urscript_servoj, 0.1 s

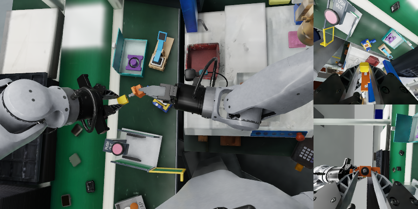R joints -22 -48 -43 -115 156 -28 45, 299 73 237, 49 87 0, 0 0 -100, 28. L joints -60 -55 87 -128 101 -2 24, 295 137 248, 4 -43 -90, 99 10 -1, 21. Camera 136 -40 829, 20 15 -97, -31 -93 -21
servoj([-0.3841, -0.8335, -0.7418, -2.0145, 2.7217, -0.4900, 0.7852]) # right
rq_move(169) # right
servoj([-1.0477, -0.9685, 1.5210, -2.2387, 1.7596, -0.0338, 0.4140]) # left
rq_move(189) # left

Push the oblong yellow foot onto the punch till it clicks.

rq_move(255) # right
servoj([-1.0265, -0.9803, 1.5012, -2.2301, 1.7514, -0.0406, 0.3971]) # left
rq_move(255) # left
